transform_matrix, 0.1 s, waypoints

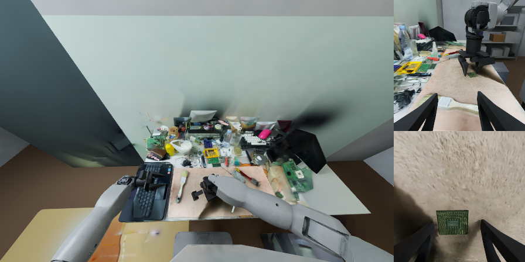R 357 -14 18, 1 -1 -100, 92 40 0, 58. L 396 257 128, 6 -100 0, -100 -6 1, 50. Base. Camera 157 59 801, 69 0 -72, 0 -100 0
right matrix: -0.401 0.916 0.006 0.357 0.916 0.401 -0.006 -0.014 -0.008 0.003 -1.000 0.018; gripper: 0.058
left matrix: 0.006 -0.998 0.059 0.396 0.004 -0.059 -0.998 0.257 1.000 0.006 0.004 0.128; gripper: 0.050
base: 0.000 0.000 0.000

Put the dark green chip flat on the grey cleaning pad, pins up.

right matrix: -0.401 0.916 0.004 0.357 0.916 0.401 -0.003 -0.014 -0.004 0.002 -1.000 0.016
left matrix: 0.014 -0.998 0.059 0.395 0.006 -0.058 -0.998 0.257 1.000 0.015 0.005 0.128
